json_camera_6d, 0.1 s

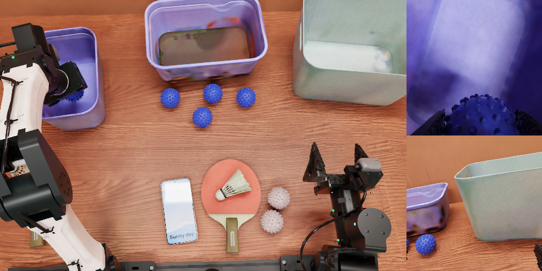R 285 32 746, -3 -93 38, 99 3 16, 93. L -334 -119 888, -1 1 100, 88 -47 2, 51. Camera 893, 0 -35 -94
{"right": {"position": [0.285, 0.032, 0.746], "rotation": [0.157, -0.376, -0.913, 0.987, 0.034, 0.155], "gripper": 0.093}, "left": {"position": [-0.334, -0.119, 0.888], "rotation": [-0.468, -0.883, 0.006, 0.883, -0.468, 0.017], "gripper": 0.051}}

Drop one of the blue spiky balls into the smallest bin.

{"right": {"position": [0.285, 0.032, 0.746], "rotation": [0.157, -0.376, -0.913, 0.987, 0.034, 0.155], "gripper": 0.093}, "left": {"position": [-0.344, -0.134, 0.882], "rotation": [-0.484, -0.874, -0.052, 0.874, -0.485, 0.016], "gripper": 0.049}}
